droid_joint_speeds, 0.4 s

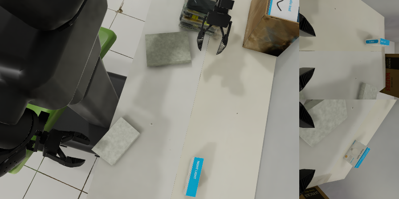R joints 64 -48 31 -111 19 -15 -61, 71 -237 102, 94 3 -33, 21 -84 51, 75. L joints -31 64 -55 -78 32 -18 -62, 394 250 131, 2 -81 -58, -100 0 -3, 59. Camera 297 -231 969, -8 27 -96, 96 28 0

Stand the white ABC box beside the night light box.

[-0.18, -0.05, 0.05, 0.45, 0.58, -0.12, -0.23, 0.23, 0.00, 0.00, 0.00, 0.00, 0.00, 0.00, 0.00, 0.36]
